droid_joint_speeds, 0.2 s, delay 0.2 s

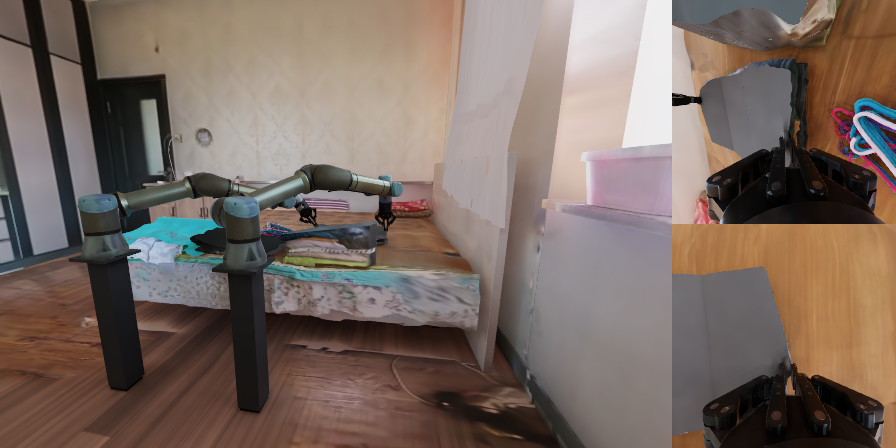R joints 49 -18 27 -108 -87 -220, 803 -788 97, 15 -5 -99, 0 -100 6, 12. L joints 47 -13 27 -138 -104 -58, 791 -348 114, 23 -54 -81, -12 81 -57, 10. Camera -887 -803 438, 97 18 -18, 19 -98 0

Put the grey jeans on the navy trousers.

[0.00, 0.02, -0.01, -0.01, 0.00, 0.00, 1.00, 0.00, 0.00, 0.02, -0.03, 0.00, 0.00, 1.00]
